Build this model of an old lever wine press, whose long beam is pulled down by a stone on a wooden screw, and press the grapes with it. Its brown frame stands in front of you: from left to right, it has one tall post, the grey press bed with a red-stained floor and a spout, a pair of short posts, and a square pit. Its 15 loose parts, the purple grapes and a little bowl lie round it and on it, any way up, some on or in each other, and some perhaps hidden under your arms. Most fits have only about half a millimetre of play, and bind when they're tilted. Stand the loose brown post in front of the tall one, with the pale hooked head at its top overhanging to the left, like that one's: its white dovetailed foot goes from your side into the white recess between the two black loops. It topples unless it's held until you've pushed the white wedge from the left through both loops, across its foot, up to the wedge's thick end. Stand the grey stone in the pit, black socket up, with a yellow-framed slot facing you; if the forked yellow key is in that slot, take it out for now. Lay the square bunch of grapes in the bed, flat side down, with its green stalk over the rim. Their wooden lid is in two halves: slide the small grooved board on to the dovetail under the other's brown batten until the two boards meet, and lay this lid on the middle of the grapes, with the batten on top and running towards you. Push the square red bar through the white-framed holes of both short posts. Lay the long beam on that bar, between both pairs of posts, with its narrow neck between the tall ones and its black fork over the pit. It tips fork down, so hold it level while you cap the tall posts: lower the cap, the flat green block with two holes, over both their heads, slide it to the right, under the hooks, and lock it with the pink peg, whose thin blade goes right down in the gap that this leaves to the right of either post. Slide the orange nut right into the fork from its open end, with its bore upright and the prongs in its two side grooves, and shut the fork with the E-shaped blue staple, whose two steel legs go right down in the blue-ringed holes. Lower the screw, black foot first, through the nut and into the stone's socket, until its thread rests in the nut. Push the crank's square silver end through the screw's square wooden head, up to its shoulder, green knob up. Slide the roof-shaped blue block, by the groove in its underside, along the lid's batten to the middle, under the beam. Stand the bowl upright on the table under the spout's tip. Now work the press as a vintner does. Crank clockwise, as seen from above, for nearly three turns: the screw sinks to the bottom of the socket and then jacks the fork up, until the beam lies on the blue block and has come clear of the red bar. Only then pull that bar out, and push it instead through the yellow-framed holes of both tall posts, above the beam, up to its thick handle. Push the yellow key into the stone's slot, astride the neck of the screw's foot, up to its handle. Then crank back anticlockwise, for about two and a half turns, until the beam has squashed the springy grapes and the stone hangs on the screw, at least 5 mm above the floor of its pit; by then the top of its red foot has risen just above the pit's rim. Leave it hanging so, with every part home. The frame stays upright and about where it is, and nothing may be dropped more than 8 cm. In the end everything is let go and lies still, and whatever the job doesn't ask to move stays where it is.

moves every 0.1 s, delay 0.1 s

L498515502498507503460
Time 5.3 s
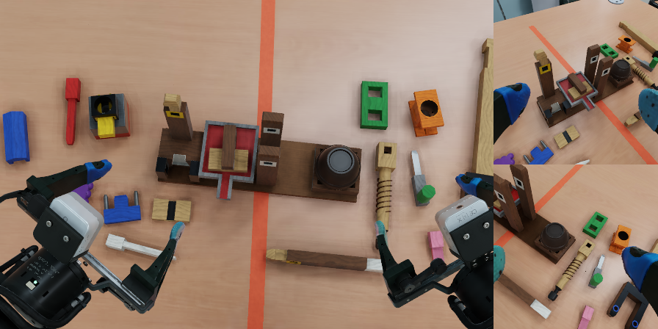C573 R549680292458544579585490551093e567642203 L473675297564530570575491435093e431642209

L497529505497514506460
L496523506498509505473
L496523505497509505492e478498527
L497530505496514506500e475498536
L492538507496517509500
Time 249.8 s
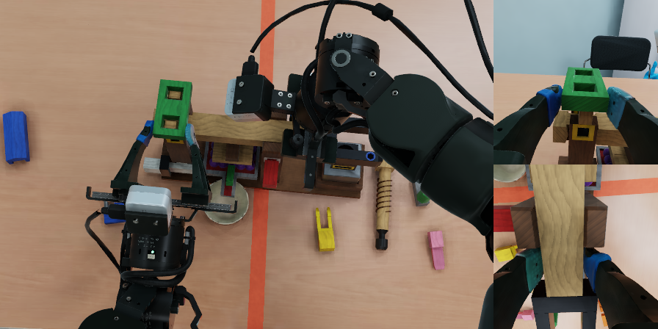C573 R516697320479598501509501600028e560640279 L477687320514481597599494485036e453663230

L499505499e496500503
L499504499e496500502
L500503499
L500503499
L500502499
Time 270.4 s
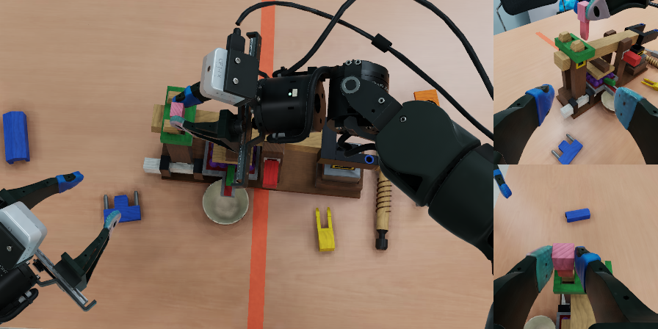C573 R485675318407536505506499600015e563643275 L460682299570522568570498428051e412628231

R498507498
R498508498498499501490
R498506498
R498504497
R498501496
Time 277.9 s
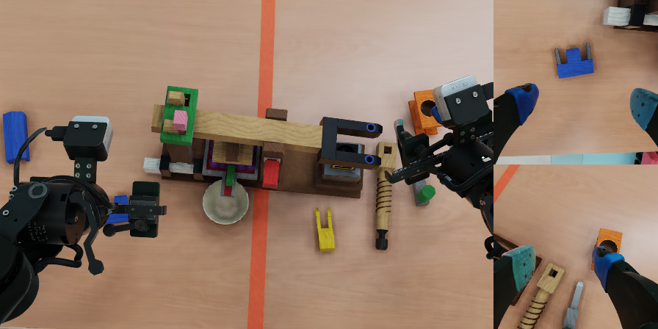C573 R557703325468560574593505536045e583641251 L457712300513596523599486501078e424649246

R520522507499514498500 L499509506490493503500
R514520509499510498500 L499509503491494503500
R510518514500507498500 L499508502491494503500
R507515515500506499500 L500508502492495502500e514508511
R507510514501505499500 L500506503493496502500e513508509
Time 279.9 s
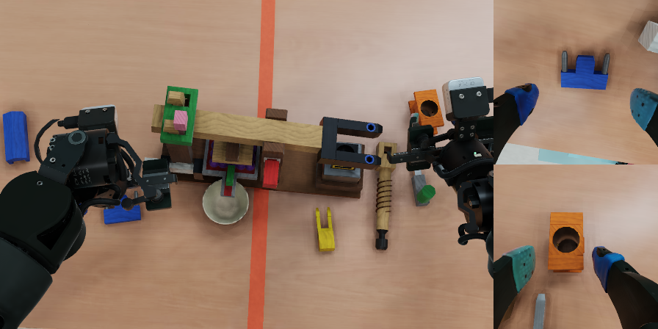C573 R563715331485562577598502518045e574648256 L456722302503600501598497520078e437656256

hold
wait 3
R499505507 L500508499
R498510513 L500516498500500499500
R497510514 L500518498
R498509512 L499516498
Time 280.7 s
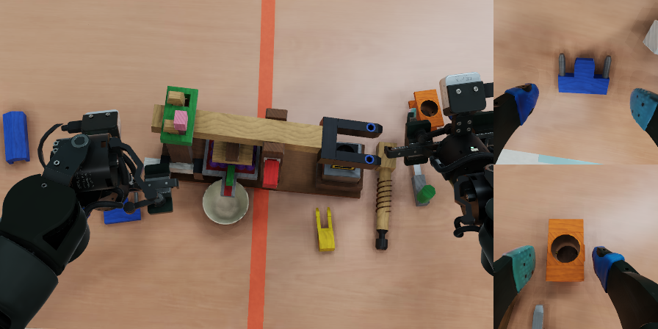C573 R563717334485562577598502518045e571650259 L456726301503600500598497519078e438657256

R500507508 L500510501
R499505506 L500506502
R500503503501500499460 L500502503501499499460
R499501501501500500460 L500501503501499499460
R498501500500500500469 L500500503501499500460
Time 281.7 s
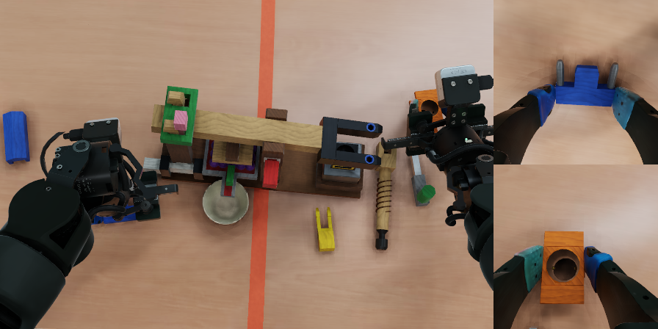C573 R563719337486561578598501517030e567650263 L457730301504600500598496520047e440658255

R500485499 L499485499
R502482499 L498481498e495499495
R501486501 L500487499e498500496
R500494501 L501495499
L500499498
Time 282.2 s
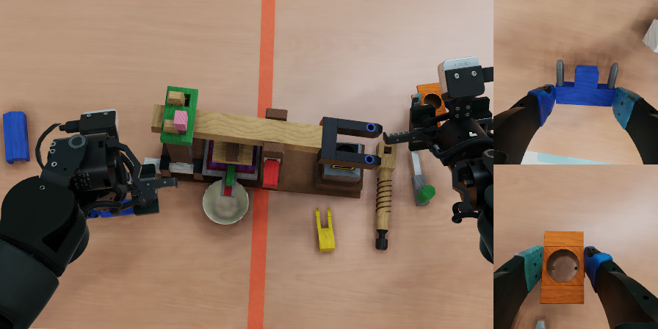C573 R562714337485561578598501518030e571649260 L457724301504600501598496520047e439658255

R503500499 L499499498
R503500499 L499499498
R503500500
R502499500
hold
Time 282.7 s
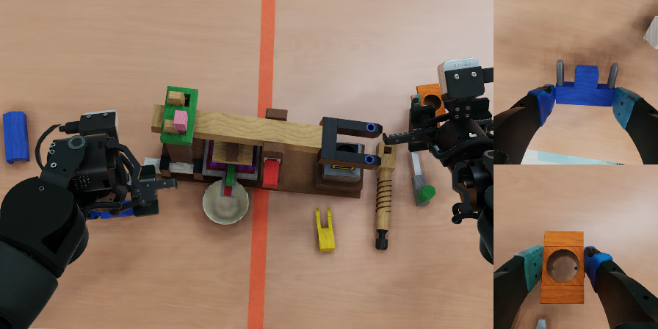C573 R562714336485561578598501518030e572649260 L456724301504600500598496520047e438658254

hold
hold
hold
R496488492499503502490 L508495500501497494490
R492477483498506504490 L516489499502494489490
R489473483499505505490 L517488500502494489490
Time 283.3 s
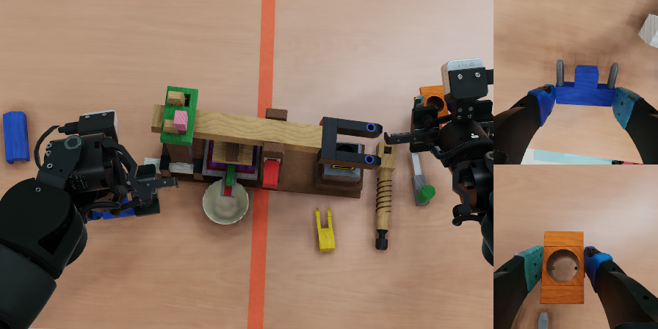C573 R563710333489562577599503512030e575647256 L459722300511599501597489524047e438658253

R484475480499505505490 L516488499502494489490
R484476477499506505490 L517488499503493488490
R483477476499505505490 L517488499503494489490
R481484473499505505490 L521486499503493487490
R479491470500506505490 L525483500504491484490
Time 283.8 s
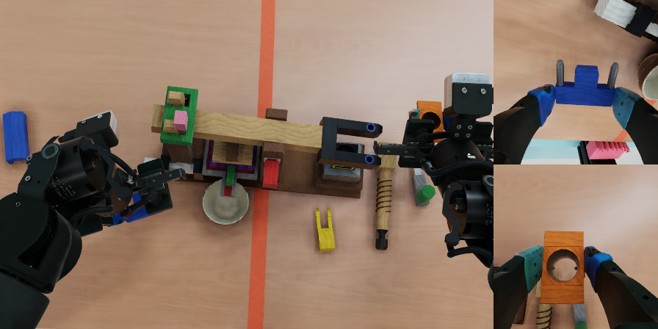C573 R556699323494563577599510500030e582643247 L468717299530595506589470534047e438659247

R484498478500504504490e497507483 L518489500503494489490
R483499489e493510489 L518489499503494489490
R482499495499501501490 L522484500504492486490
R484499496 L527481498504491483490e518508480
R492499499 L527481499504490482490e522508479
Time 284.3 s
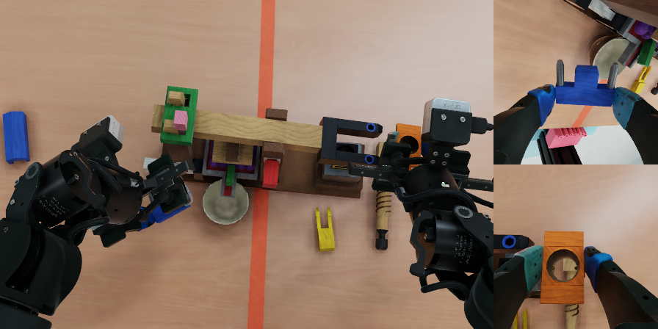C573 R549698316495564577599513495030e581646243 L477711298548586515576450542047e441661241

R497500500 L527481499504490482490
R497501499 L525481499504491483490
R497501499e496505494 L515488500503495490490
R497500500e495506494 L513490500503495491490
L515488501503493489490e519502487
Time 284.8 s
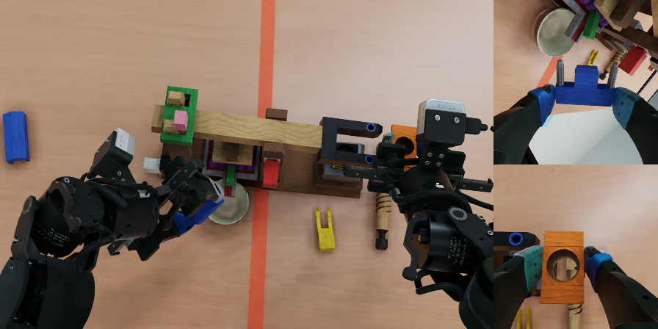C573 R548699316495564576599513495030e580647242 L489703297566570527553431549047e450663232

L517487499502494489490e520502487
L510492500502496494490
L508493501502497495490
L508493500502497494490
L509493501502497494490
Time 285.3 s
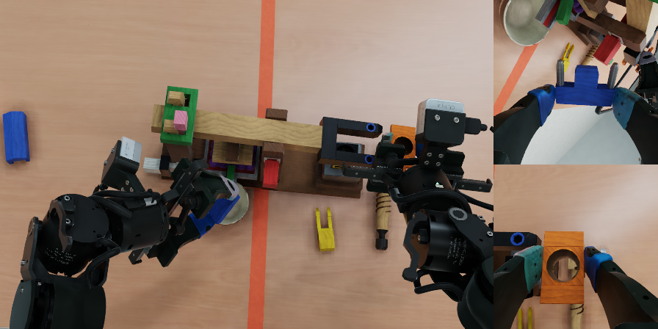C573 R548698316495564577599513495030e579647242 L495699296572561533541424551047e455663228

Re496505493 L507495501501497495490
Re495505493 L507494501501497495490
L507494501502496495490
L508494501502497495490
L505496501501498497490
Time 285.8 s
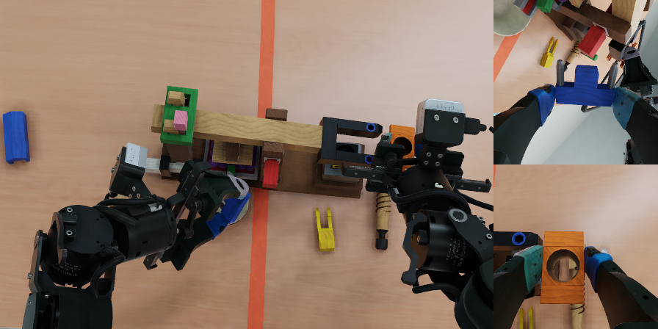C573 R548698316495564577599514495030e578648240 L499696296576554537532420551047e458663226

L502498502
L501499501
hold
L501499501
L501499502
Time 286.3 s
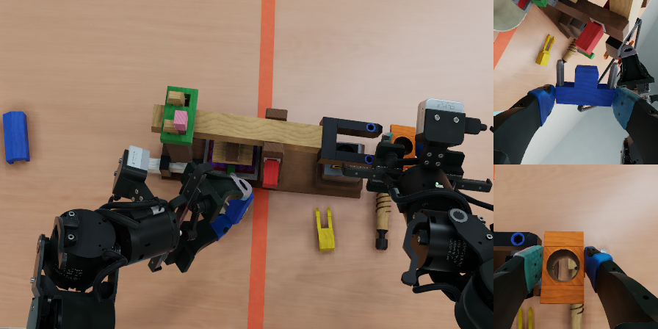C573 R548698316495564577599513495030e578649240 L499696295576553538531420551047e459663225

L501499502
hold
hold
R497501500503501500490
R495501501505501499490
R497503500
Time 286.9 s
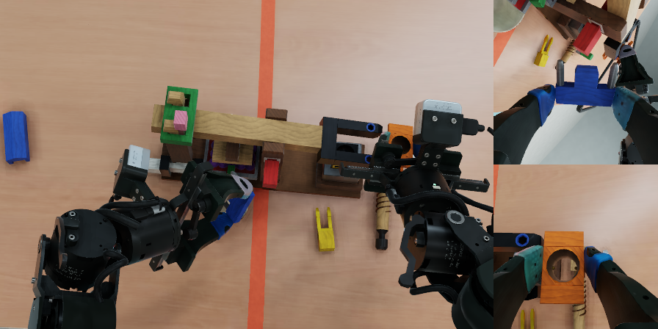C573 R547698316494562578599514496030e578649240 L499696296576553538530420551047e459663225

R501502500
R502502499
R501501499
R501501499
R501502499
hold
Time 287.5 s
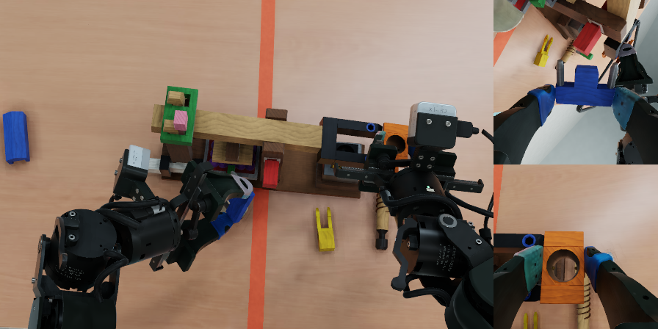C573 R546698316495561579599514496030e577650239 L499696296576553538530420551047e459663225

hold
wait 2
R497499501
R495497502
R493497501500499501490
R493498502
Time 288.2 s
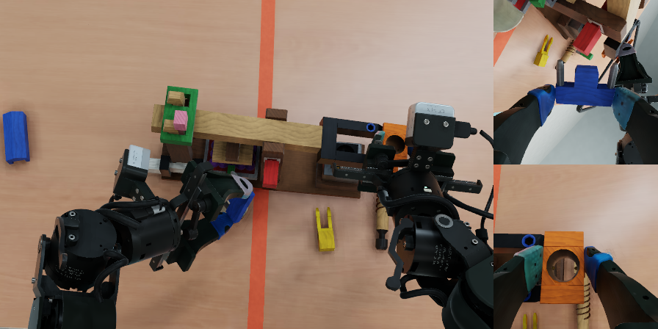C573 R546698317496561579599513495030e576651240 L499696296576553538530420551047e459663225

R492498502e492507496
R492497502e490508495
R494498501
R495498501
R498498501
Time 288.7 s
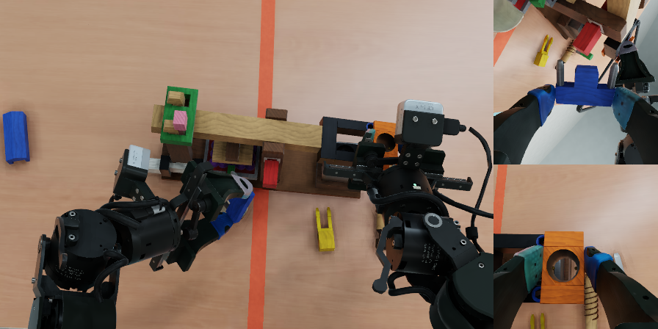C573 R543698317496561579599513496030e573653239 L499696296576553538530420551047e459663225

hold
R499498500
R499498500
hold
hold
hold
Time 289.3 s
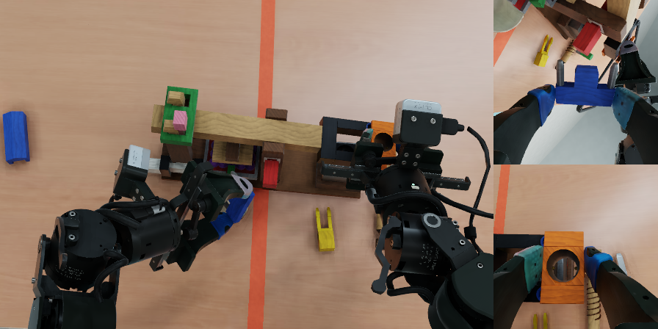C573 R542698317495560579599513496030e573653239 L499696296576553538530420551047e459663225

R497499501
R492499502
R489499501
R489498501e489508497
R494498501e489508494
R494499501
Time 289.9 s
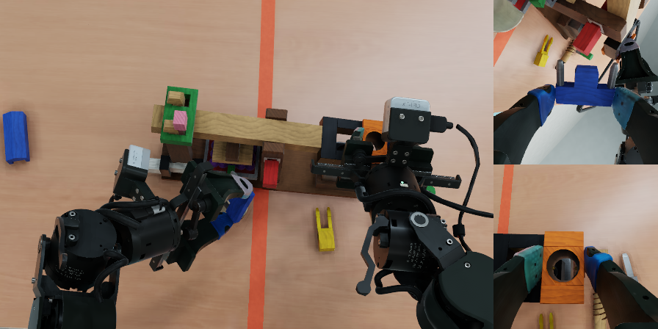C573 R539697317496561579599512496030e571655239 L499696296576553538530420551047e459663225

R493499501
R494499501
R494499500e489506495
R492499501e486508494
R493499501
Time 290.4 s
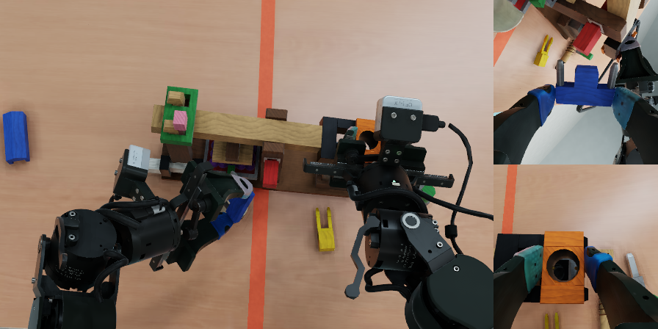C573 R537697318496561579599512496030e567657238 L499696296576553538530420551047e459663225

R496499500
R497499500
R497499501
R497499501
R497499500
R497500500
R497500500
R498500500
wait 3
R499500500500500500514
R499500500500500500510
R500500500500500500508
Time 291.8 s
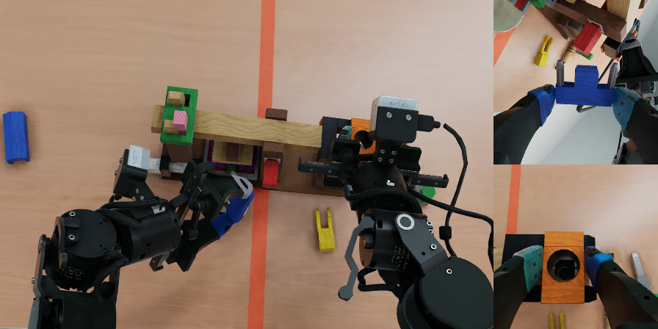C573 R536696318496560580599513496039e565658237 L499696296576553538530420551047e459663225

hold
hold
hold
R500498496
R500495493
R499496496
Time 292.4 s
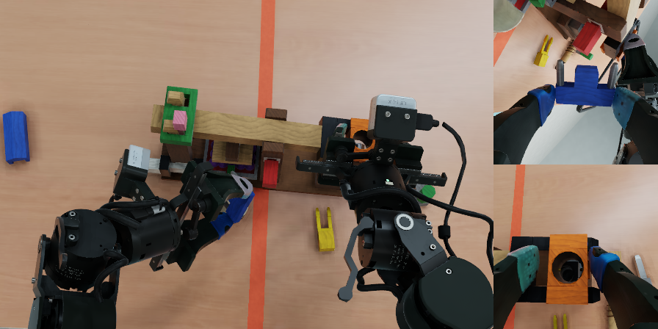C573 R535695317494560580599515497039e564658236 L499696296576553538530420551047e459663225

R500499499e488506493
R499500500e483507492
R499501499
R500502499499502499500
R499502499
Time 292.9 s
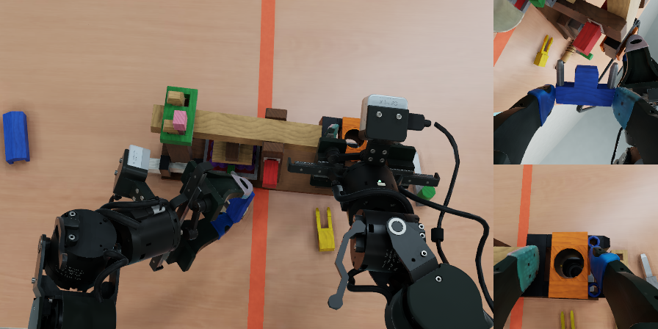C573 R532694317494560580599514497039e560660234 L499696296576553538530420551047e459663225

R499501500e485505494
R497500500e482506493
R500502499
R501502498
R502502499
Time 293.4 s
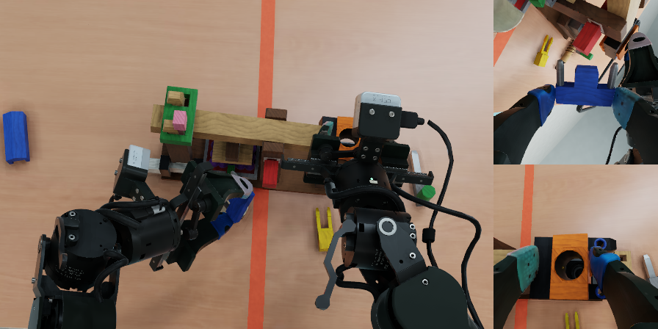C573 R531694318495560580599513496039e556662233 L499696296576553538530420551047e459663225

R502502498
R501502499
R501502499
R501502499
R501501499
R501501499
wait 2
R502499501 L506508496494500496490
R503498502501500500500 L512516493489500493490
R503490492 L516521491486501492490
R502484482e498497478 L517521490485501492490
R497489473506499505486e493494461 L518521489485501492490
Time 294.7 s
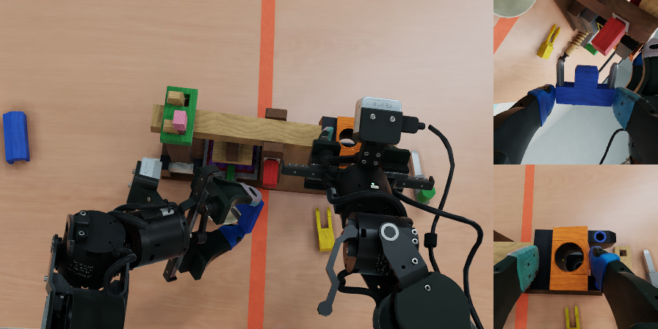C573 R531693315495561579599513496039e556661230 L503702293580552532524425562047e461664227

R492498470511499511486 L517521489485501492490
R492510466511499511492 L520520494488501494490
R493516466511499509500 L523519499492501495490
R496514477505499505500 L517511501496501497490
R495513477505499506500 L507505500
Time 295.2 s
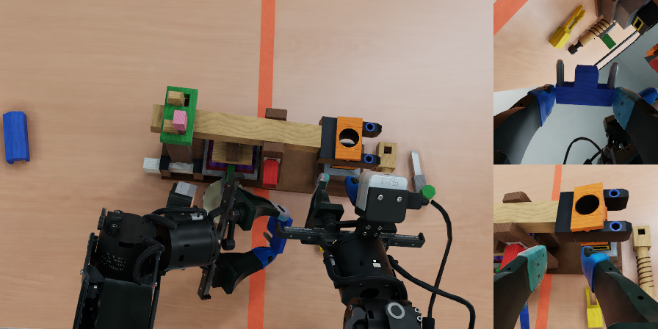C573 R527696299484545588596529502026e553656212 L513711289585548520517438576047e466665232

R491509475511498509500
R494512477505499506500
R493514476505499506500
R489507477511498509500
R492512478505498506500
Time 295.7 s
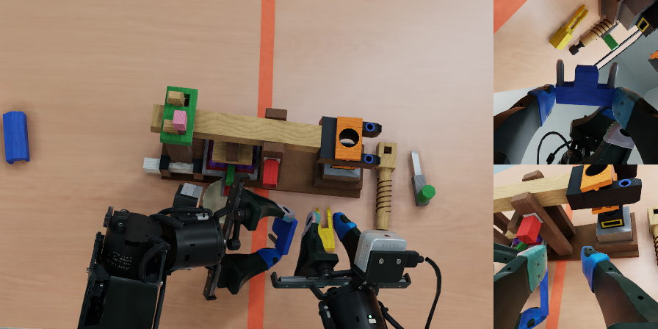C573 R523699289478524594591541511026e552653207 L514711289585548520517438576047e466665233

R494511482504498505500
R493505485507499506500
R493508484506498505500
R494506488505498504500
R496503494504499502500
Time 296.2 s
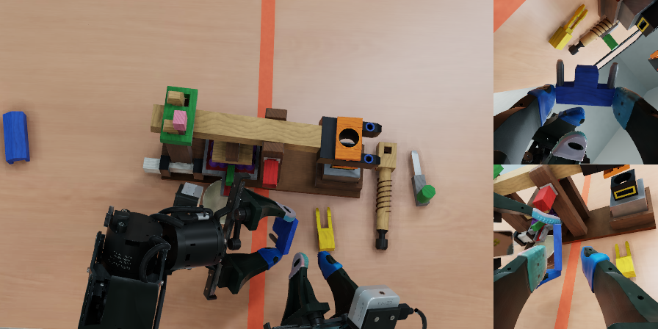C573 R521704280474515595586548516026e550653207 L514711289585548520517438576047e466665233

R495502500504499502500
R494501505504499502500
R493502506503499502500
R493502506503499502500
R493502506504499502500
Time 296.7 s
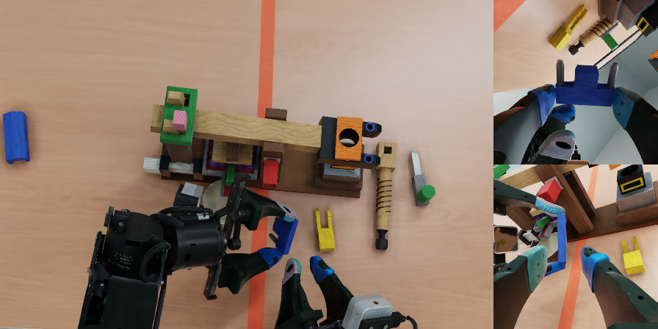C573 R519706280473511596585550518026e548655209 L514711289585548520517438576047e466665233

R494501506504499501500
R496500504e503504508
R498499503e504502505
R500498502
R501498502
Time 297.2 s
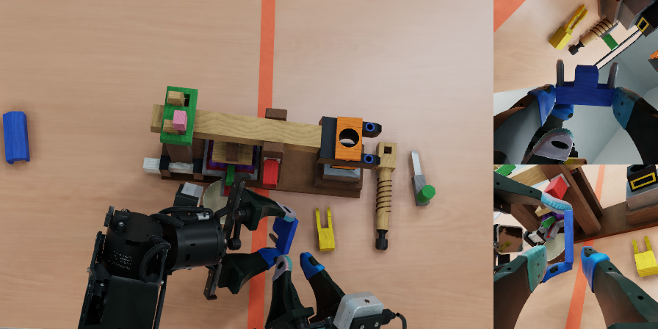C573 R516707281472507596583552520026e547657212 L514711289585548520517438576047e466665233

R501498502
R501499502
R501499502
R500499502
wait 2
R499501506
R499502510
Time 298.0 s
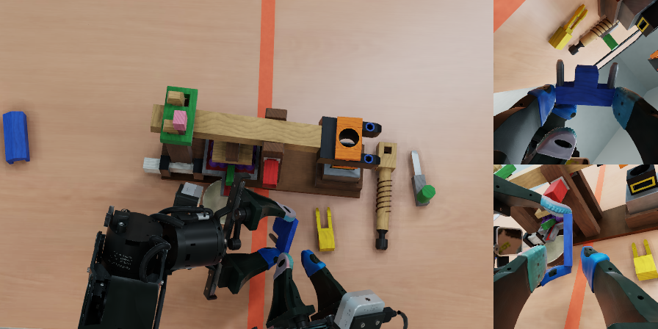C573 R517707282472506596584551521026e548657213 L514711289585548520517438576047e466665233

R499502512500501500500
R499502507
R498501506
R499502507
R499501509
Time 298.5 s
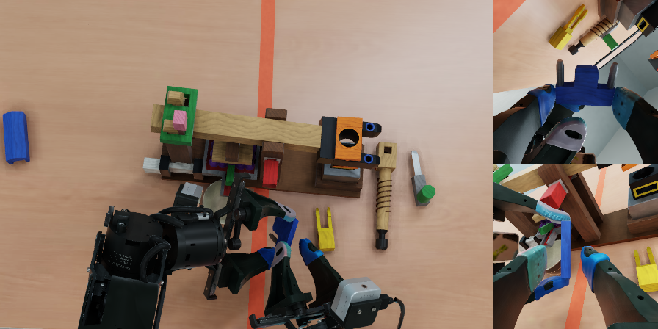C573 R516707286472506596584550521026e547658215 L514711289585548520517438576047e466665233

R500501507
R500501506e504502506
R500501506e505502507
R498500503500499499473
R499501501500500500473
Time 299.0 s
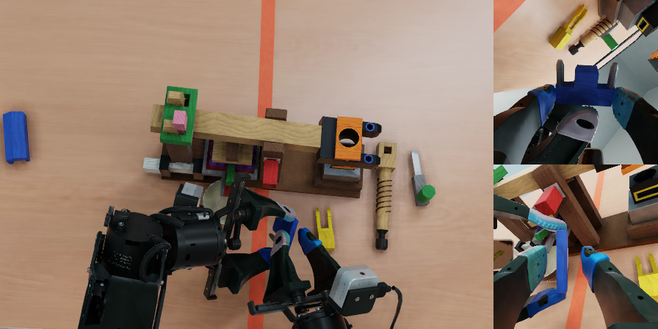C573 R516708289473507596584550520019e548660217 L514711289585548520517438576047e466665233

R500501500500500500487
R501501500499501500493
R501501500499501500493
R501501500499501500493
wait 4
L499500500500500500517
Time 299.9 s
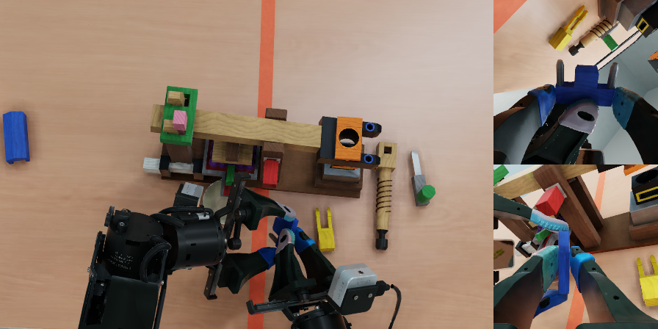C573 R515708289472506596584550521008e548660218 L514711290585548520517438576047e466665233

L499500500500500500517
L500500500500500500515
R498498499
R499498500
hold
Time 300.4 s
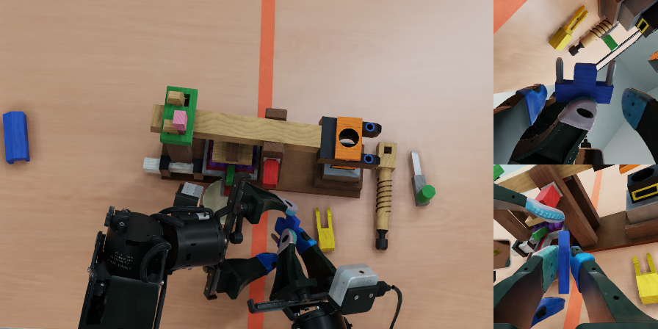C573 R516708289474508596585550519008e548660218 L514712290585548520517438576063e466665233

hold
L494497499
L490495497
L490496498
L486495495
L483490495
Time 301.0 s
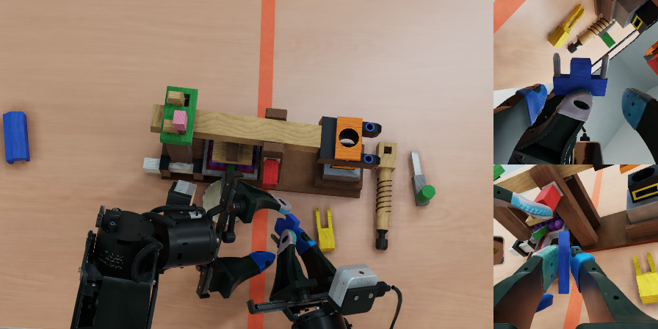C573 R516708289473508596585550520008e548660218 L511709289586548520517437575063e465665232

L487494497
L495498499
hold
hold
hold
hold
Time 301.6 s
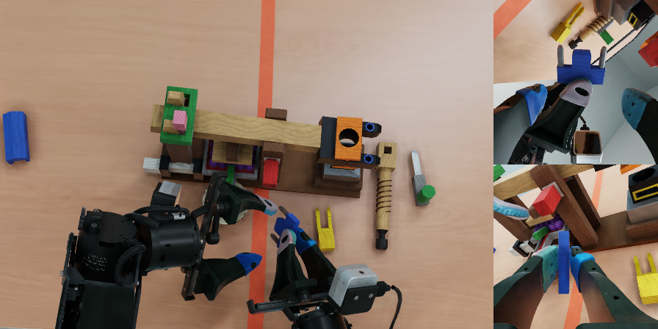C573 R516708289473507596585550520008e548659217 L508707289585548520517437576063e462664230

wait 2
R505488505494500497493 L497498499
R509475510487500493493 L494496498
R510474509492501495493 L494498499
R509472510492501496493 L494496500507501503500
R511474510486501492493 L495493501514501504500
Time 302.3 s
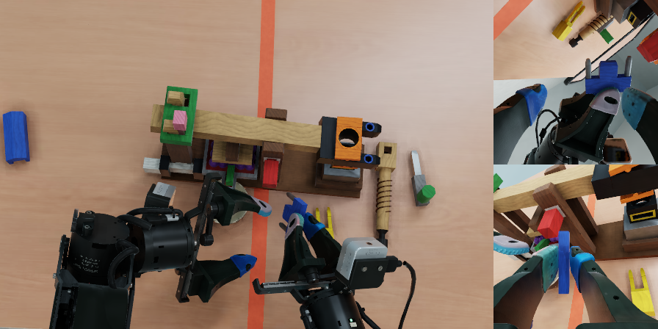C573 R518701292473527592588545513008e554656212 L506706288585547521518435574063e461664229

R509474510493501495493 L496495501511501503500
R508474513493501496493 L497496501510501504500
R512477513487500493493 L496494503514501505500
R511474515493501495493 L498495501511501503500
R514478520493501495493 L497495501512501504500
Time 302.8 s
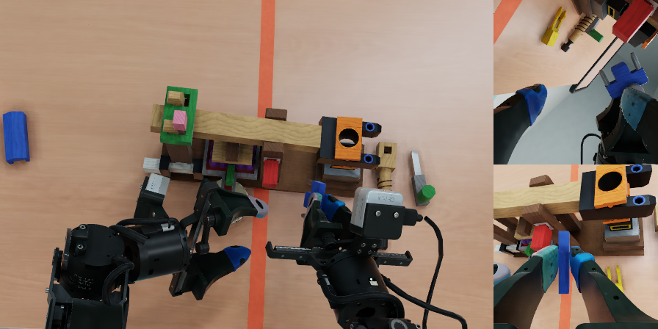C573 R523687298478545586593537505008e560654214 L504703289584545529522422558063e461663224

R519486522486501492493 L496493502516501505500
R515485521494501494493e498509519 L498495501511501503500
R515489523495501495493e493510521 L498495501510501503500
R520503521485501494493 L497493502514501505500
R518497522492501494493 L497495501511501504500
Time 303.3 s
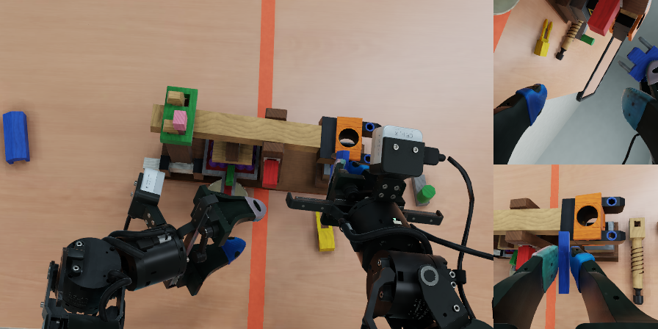C573 R530685305482565574596528498008e561657223 L503700290582543537526413541063e460662221

R520497524492501493493e496507531 L498494501511501503500e490497494
R519504521486501493493e493506536 L497493502515501504500e489496493
R515498522492502496493 L499494500511501503500
R507504515497501498493 L500494500511501503500
R504514509497500498493 L498491502515502504500
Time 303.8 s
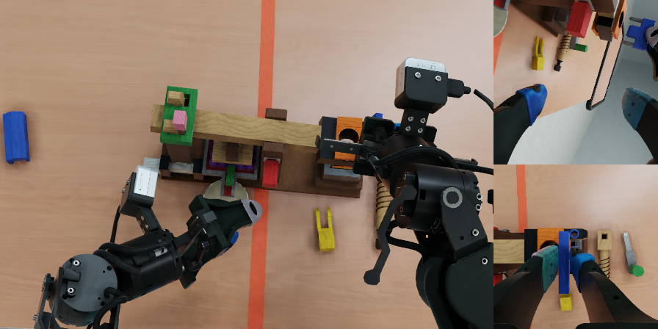C573 R539684316491577563598517493008e561660239 L501697292580538546532407520063e457660217

R501511505497500499493e488504504 L497490501518502504500
R498503503e488505501 L497490501518502505500
L497491501517501505500e487495495
L496490502517501505500e485495496
L499495499510502503500
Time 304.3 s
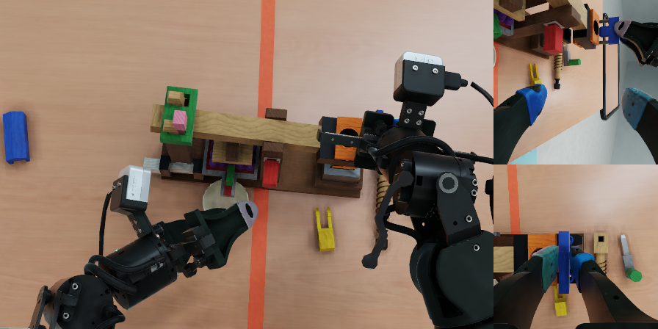C573 R539687317492579561599516493008e558661240 L499692294579529554538408493063e454658215

L500495500509501502500
L499494501512501503500
Re492503498 L498494500512501503500
Re492503498 L497494500512501503500e490497500
L497494501513501503500e487497501
